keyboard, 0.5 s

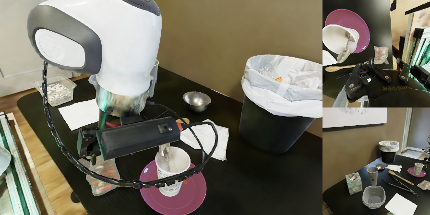R -95 360 322, -19 98 11, -86 -11 -49, 88. Camera 498, 3 56 83, 100 -5 0

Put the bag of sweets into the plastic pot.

> a10 f30 w10 k3 e1 l1
